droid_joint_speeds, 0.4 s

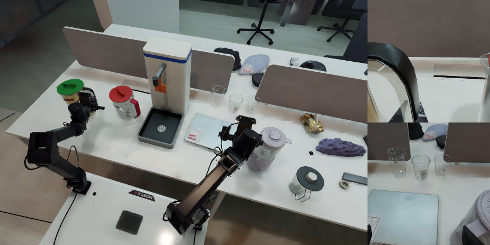R joints -31 62 76 -39 -27 -13, 329 -400 356, 91 -2 -40, -2 -100 1, 87. L joints 16 81 38 38 5 6, 431 413 217, 97 20 -11, 19 -98 -10, 11. Camera -210 -290 1056, 58 15 -80, 27 -96 1

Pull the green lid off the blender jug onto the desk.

[0.09, -0.02, 0.04, -0.12, -0.22, -0.15, 0.00, 0.03, -0.42, -0.26, -0.16, 0.37, 0.02, 1.00]
